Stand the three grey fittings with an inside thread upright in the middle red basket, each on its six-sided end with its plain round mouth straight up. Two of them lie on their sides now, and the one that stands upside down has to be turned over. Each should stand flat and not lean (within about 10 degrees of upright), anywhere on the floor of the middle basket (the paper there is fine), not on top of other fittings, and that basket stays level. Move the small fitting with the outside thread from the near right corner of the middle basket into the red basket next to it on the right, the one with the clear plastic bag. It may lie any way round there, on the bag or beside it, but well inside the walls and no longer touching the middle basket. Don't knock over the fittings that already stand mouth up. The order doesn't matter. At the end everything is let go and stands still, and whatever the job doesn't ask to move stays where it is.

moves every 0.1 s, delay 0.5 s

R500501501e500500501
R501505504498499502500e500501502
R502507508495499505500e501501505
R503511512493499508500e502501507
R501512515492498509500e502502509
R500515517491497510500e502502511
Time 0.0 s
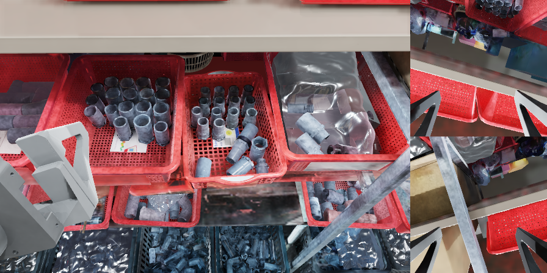C554 R586552289495537593405470507089e628599206 L464555286500538593405529488089e424600201

R497518517489497511500e502502513
R494520517487496512500e502503514
R491521517486495513500e502502516
R487522516486495513500e502503517
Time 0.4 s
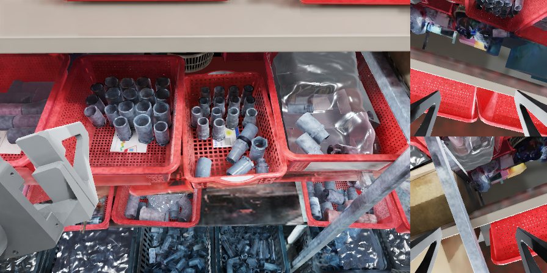C554 R587555293491543590407464508089e629599209 L464555286500538593405529488089e424600201

R483523514485494512500e501502517
R480523511485493511500e501501518
R477521508485492511500e501501518
R474520505484492510500e500501518
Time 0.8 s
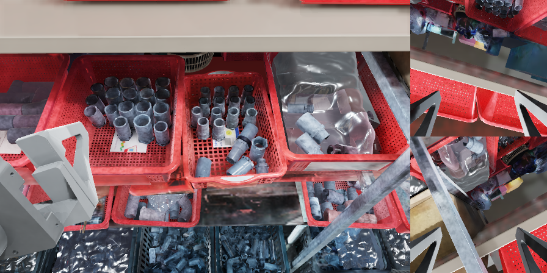C554 R585564301478556580414451511089e630599214 L464555286500538593405529488089e424600201

R472519502484492509500e500500518
R472517498486491507500e499499516
R473515496487491506500e499499515
R475513495488492505500e498499513
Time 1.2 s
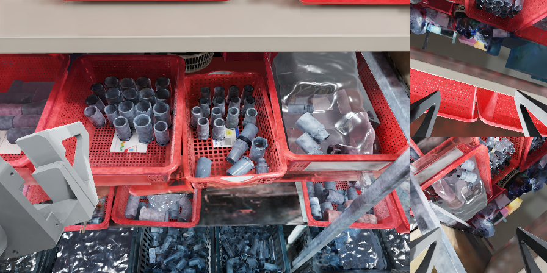C554 R579574307462568562422440517089e631600221 L464555286500538593405529488089e424600201

R477509493490493504500e498500511
R480507493492494503500e498500509
R485505494494496503500e499500507
R491502496496497502500e499501504
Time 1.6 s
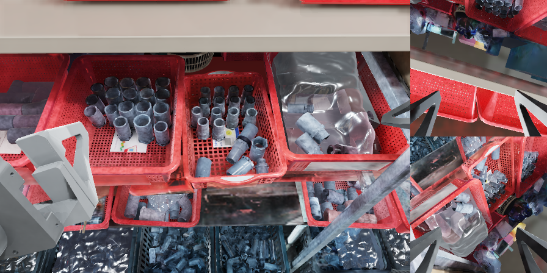C554 R568583308448575540426437523089e630599228 L464555286500538593405529488089e424600201

R495500497e499501502
R497499498
R498499499
hold
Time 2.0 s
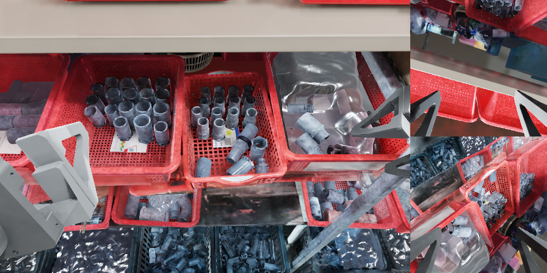C554 R560588306442577524427437526089e630599232 L464555286500538593405529488089e424600201

R498500499
R498500498
hold
hold
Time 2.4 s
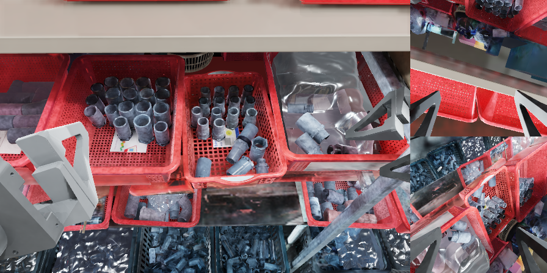C554 R559588305441578521427437526089e630598233 L464555286500538593405529488089e424600201

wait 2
R487500507497501496500 L496510493499504500500
R474500514494502492500 L492519485497508499500
R471496518495503488500e504415519 L489525482496509498500
R484492513499502491500e501435510 L492515489497506498500
R487495514499505491500 L493518489496508497500e508518497
R478503517496508492500 L492525486495511497500e510520496
R474504510496505494500e485495526 L490520488497508497500
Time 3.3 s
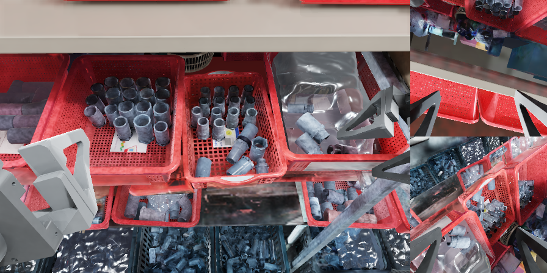C554 R555590306441579517426439530089e630594235 L464557285503538592404527492089e425601200

R476503511498507495500e486488521 L492520491496509496500
R479510516497513494500 L494528493493512495500
R484508510498508497500 L495519495495508496500
R486513509498508496500e490492512 L498518500495508495500
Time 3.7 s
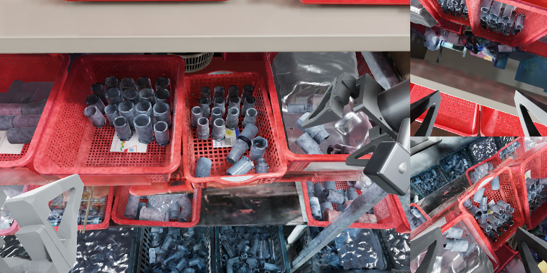C554 R545591310453587513421452538089e629575242 L461566279516544588405530502089e428608196

R488521514497513494500e487488513 L500523502493511494500
R489515510498509496500 L499517502495507495500
R491514512500508496500 L500514506495506495500
R492522516499512493500e484492515 L503518511493509494500
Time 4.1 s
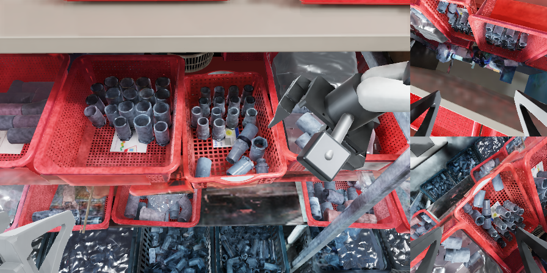C554 R535596313461591511423461551089e623574252 L458575276529549582407534512089e431613193

R492520509498508495500e487487510 L501513509495507496500
R493514512499509494500 L504510512495507495500
R493515519500513490500 L506515519492509493500
R489526515495512487500 L508518527490509492500
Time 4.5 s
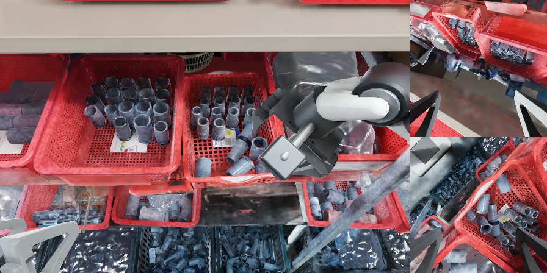C554 R531604316468594511429469563089e618573256 L458583277542553574412543520089e430614194

R487522514494510487500e462486525 L510513529491509492500
R491507513498506492500e474478514 L506505518495505495500
R495495507502501498500 L506502520496504495500
R499495503 L510505527493505492500
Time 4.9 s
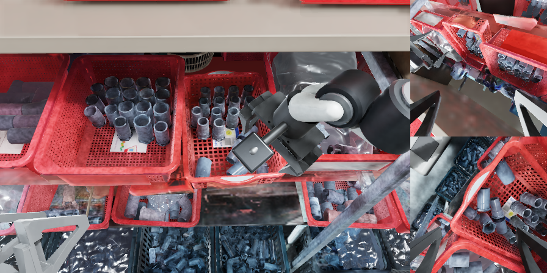C554 R528612321479597512437477574089e612570262 L459590282554555564419553524089e428614198

R502499503 L507506525493504494500e492486521
R502500502e497485497 L507499524495503495500e492483521
R502500502e497482497 L510502530493504493500
R504497504 L509504528493503494500
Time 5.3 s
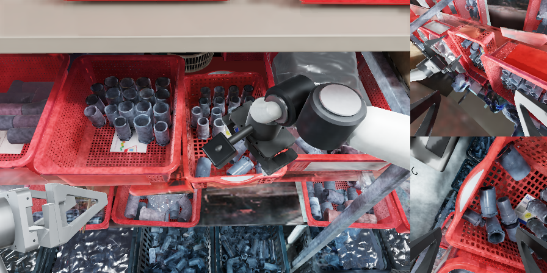C554 R524621324495600506444492582089e601567269 L462596291566556551427564525089e425611207

R503498503 L508498529495503494500
L509497530495503494500
Re496487498 L508498529495502495500
Re495486498 L505493517499501496500
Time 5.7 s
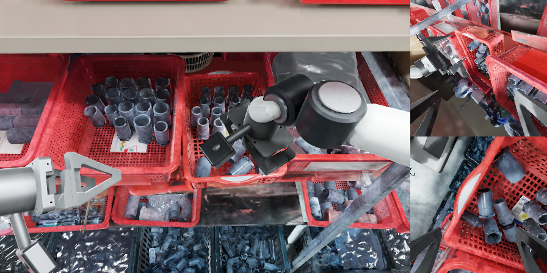C554 R523621324494600506444491582089e600564269 L466600301575553540436574522089e422607216

L504494513499501497500
L505498513498502496500e501488514
L505499514498501497500e502487515
L503496512499501498500
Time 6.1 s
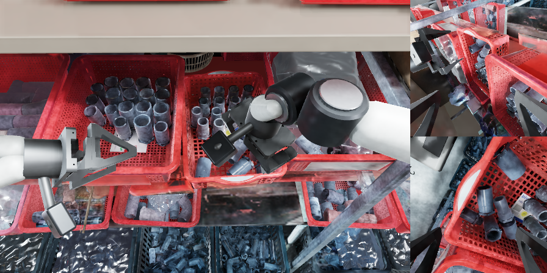C554 R524620325494600507444491582089e600562268 L469603313581551530443581515089e421602227

Re496490499 L503497510499501498500
Re496490499 L503499508499501498500
R499498501 L503499507499501498500
R498499500 L503499507499501498500
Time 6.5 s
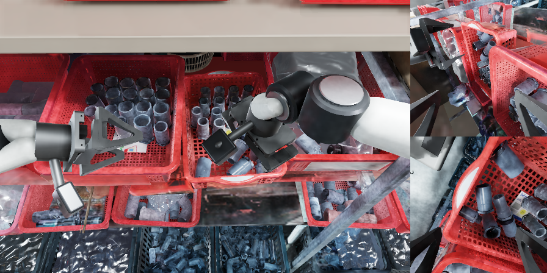C554 R524619325494600508444490582089e599559268 L471604319583548527447584513089e422598234

L503499507499501498500
L503499505e501492506
L502499502e499493502
L500498501
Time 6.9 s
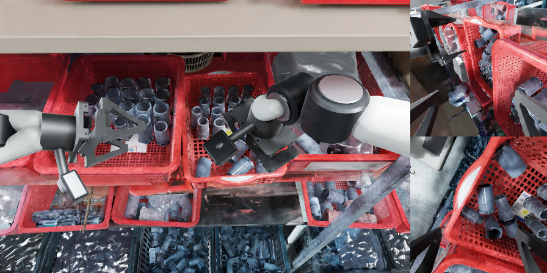C554 R525620325495600507444491582089e599557267 L472603322585546526450586511089e423596238

L499498500
L500498500
hold
hold
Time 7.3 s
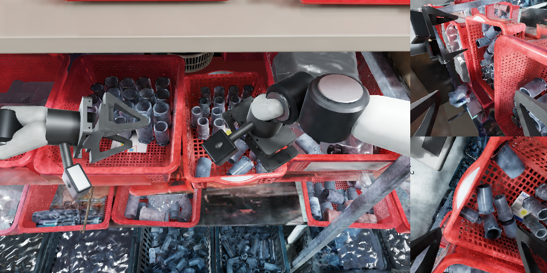C554 R524620325494600508444490582089e599557267 L473604325586544524452587511089e425595241

hold
hold
R499511505497498500467
R498523509494497500467
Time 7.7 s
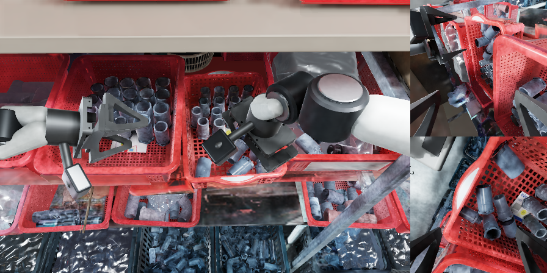C554 R524620325494600508444490582089e598557267 L473604325586545524451587511089e424594241

R499528510492496501465
R499525508492496501484
R499519508493497500494
R498512506496498500500
R498510503496497501500e491502505
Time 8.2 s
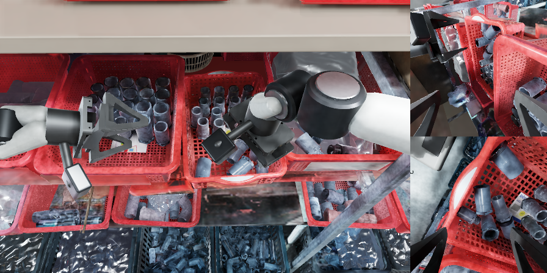C554 R524622327494600506443492581066e597558268 L473603325586545524452587511089e424594241

R500509504495497500500e491500504
R501508504495499500500
R498506502496498500500
R498507500496498500500
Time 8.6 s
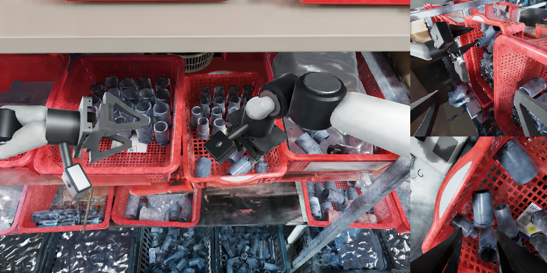C554 R524631329494600494439501579039e594565272 L473603325586545524452587511089e424594241

R500508501496499501500
R500507502496498501500e491499503
R500505501497499500500e491494502
hold
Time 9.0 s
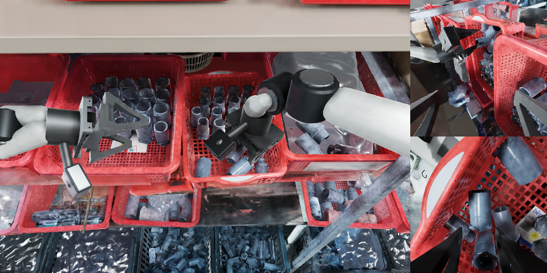C554 R524635331494599489436505577039e591566274 L473603325586545524452587511089e424594241

R498497501
R498498500
hold
hold
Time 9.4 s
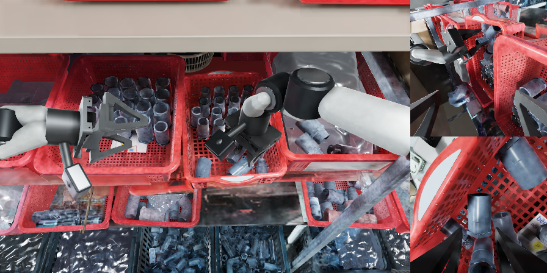C554 R524638332493598483435509575039e588567275 L473603325586545524452587511089e424594241

R499503499
R499506498501499500500
R498507497
R499509496
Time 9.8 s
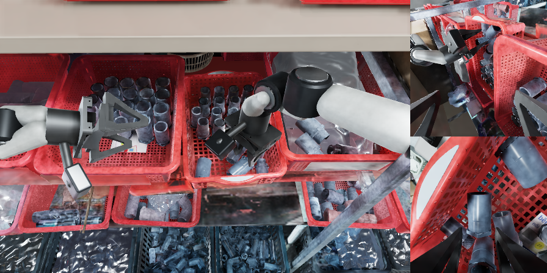C554 R524638332494598482435509575039e587566275 L473603325586545524452587511089e424594241

R501509497501499499500e497497500
R501508498e497495500
R499505498
R499503502
R500506500
R500505500
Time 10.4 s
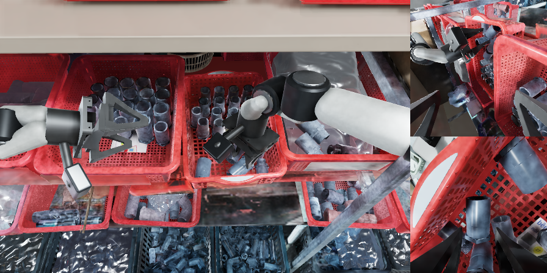C554 R523640331493598484434508574039e587566275 L473603325586545524452587511089e424594241

R501503500
R500504501499500499514
R499505502499500499514
R499505501500500500508
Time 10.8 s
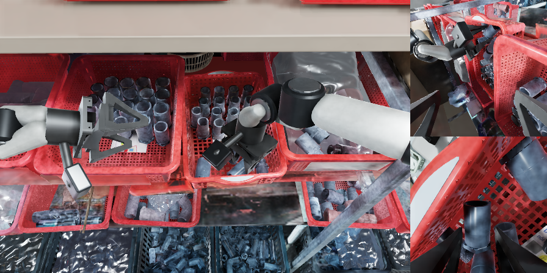C554 R522642330494599484433508574039e586566275 L473603325586545524452587511089e424594241

R501505500
R502506499499500499492
R502506499499500499492
R501508498
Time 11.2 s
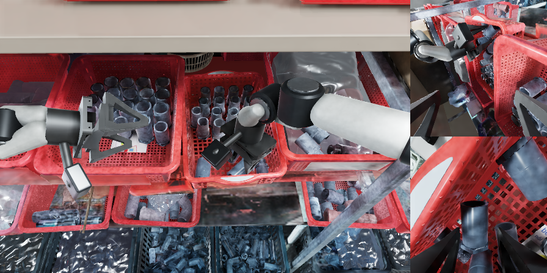C554 R522642331494599484433507574048e586566275 L473603325586545524452587511089e424594241

R502509499e497499500
R502510498e497499500
R500508499
R498502501
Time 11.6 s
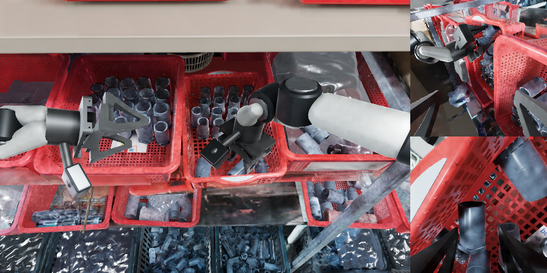C554 R521643331493599484433508574046e585566276 L473603325586545524452587511089e424594241

hold
R500500501500500500460
R500500501501500500460
R500500500500500500468
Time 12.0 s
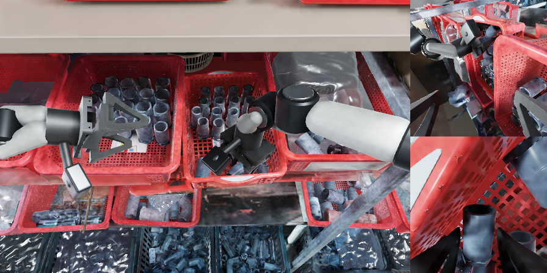C554 R522647330495598483433509574044e585567276 L473603325586545524452587511089e424594241

R500499500500500500468
R501500499500500500468
hold
hold
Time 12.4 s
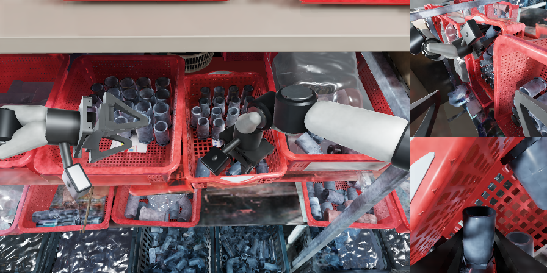C554 R522647330495598484433509574033e584567276 L473603325586545524452587511089e424594241

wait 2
R501493501 L503500500499500501500
R501486502 L506500500
R501477502 L509501499499500502500
R499469503 L510502499498500502500
R498471503500502503490 L511504498498500503493
R496476502500504506490 L511504498498499503493
R496483500500506509490 L512503498498500503490e497490497
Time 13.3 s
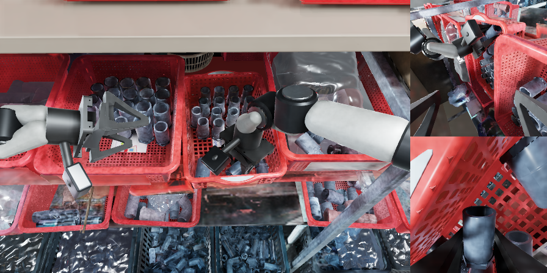C554 R522647330495599484433509574033e584567276 L473603325586545525452587510089e424594241

R495484500500508511490 L512506498497500504494e497490498
R493485500500510513490 L512504499498499504490
R492488498499510514490 L513500499499500503493
R492490496499510514490 L514503498498500503490
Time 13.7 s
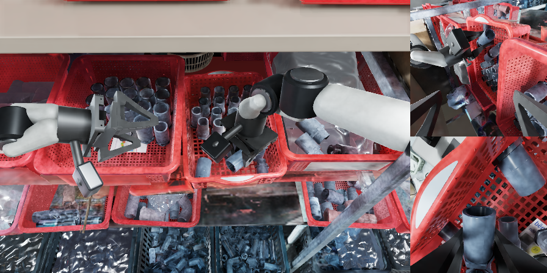C554 R521637331492598483434507574033e586562275 L478602325585546524450586509084e424592240

R492490496499511515490 L514504498498500503494
R491487497499512515490 L514502497499500504490
R491487497499512515490 L513502498499499504493
R491487496499512515490 L514503498498500503490
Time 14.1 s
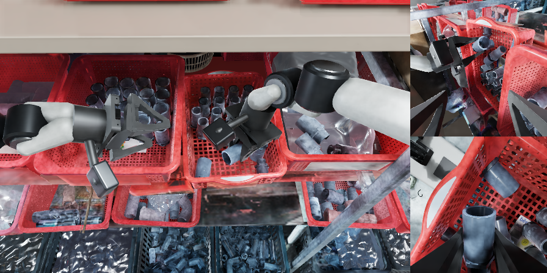C554 R518630330474596485442497581033e591561272 L483603324583550524447585506071e423589240

R491488495499512515490 L513504498498500503494
R496493497499508509490 L508502499
R497494498499506508490 L508501498499500502500
R495491498499507509490 L508502499
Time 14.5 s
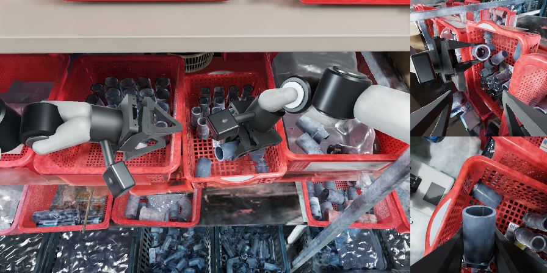C554 R514625329453588489456487589033e598562269 L489604324582553523445583504058e423588240

R494491497499507509490 L509502498499500502500
R497495498499505505490 L505502499
R498496499499504505490 L505502499
R497494499500505506490 L506502499499500502500
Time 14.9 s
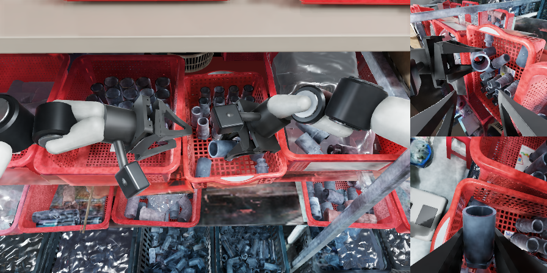C554 R511621327438578495471482594033e603564266 L493604324580556523442582502050e423587240

R496494498500505507490 L506503498
R496494497499505507490 L506501499
R497495499499504505490 L505502499499500501500
R499497500 L504502499
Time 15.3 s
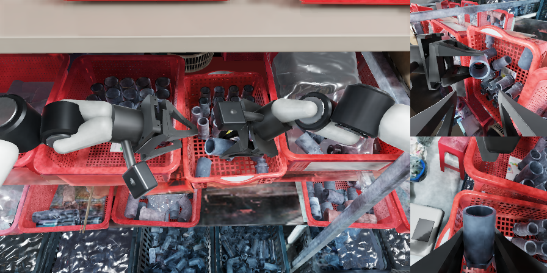C554 R509619326430572499480481596033e606565265 L495604324579557523441581501050e423587240

R499498500 L502501499
hold
L501501499
L501501499
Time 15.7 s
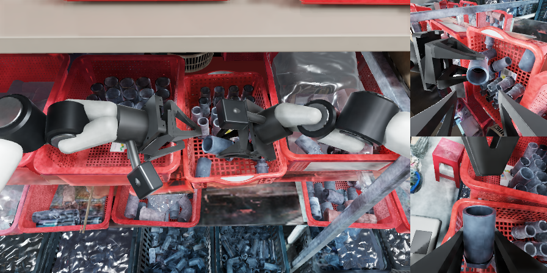C554 R507617325425566504487480597033e608566263 L497605323578558523440580500050e423586240

hold
hold
hold
L511507502499501502500
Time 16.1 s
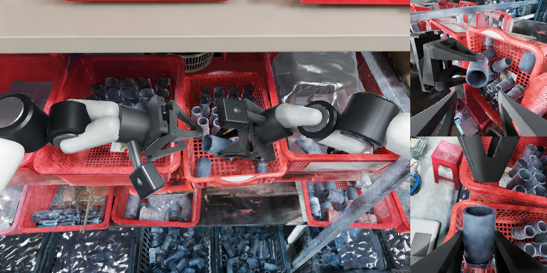C554 R507616325424565504488480597033e608566263 L497605323578559522440580500050e423586241

L521513504498501504500
L522513505
L515511507
L509509505
L507508503
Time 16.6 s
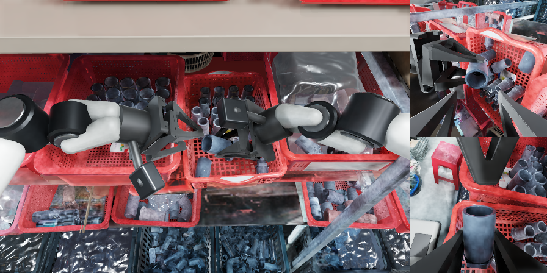C554 R507616325424565504489480597033e608567263 L498606323578559521439579500050e423587241

L501505502
L499504501
L498503502500499501460
L498503502500499501460
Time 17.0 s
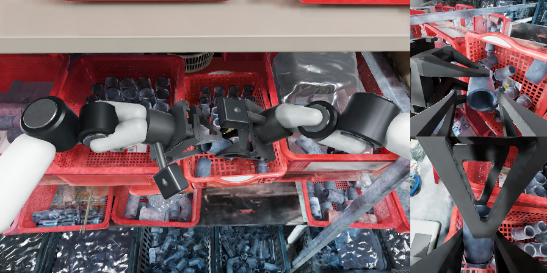C554 R507616325424565504489480597033e608567263 L506610324577561520437578500050e426590245

L499501501500500499465
L499501501500500499468
L500500500500500499468
L500500500500500499468
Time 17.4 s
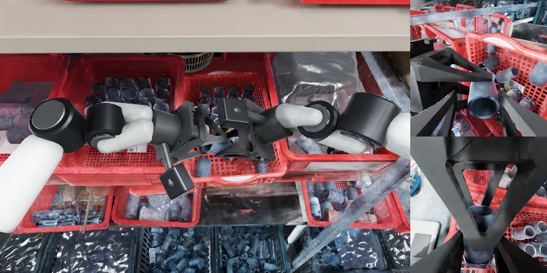C554 R507616325424565505489480597033e608567263 L507611325576562520437578500042e427592246

R500500500500499500518
R500500500500500500518
R501501501500500500517
hold
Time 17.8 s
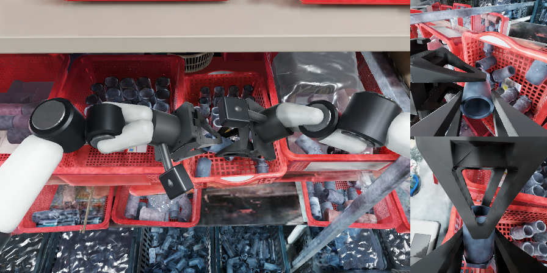C554 R507616325424565505489480597033e608566263 L507612325575563520436577500033e427592246

hold
hold
hold
R504497500
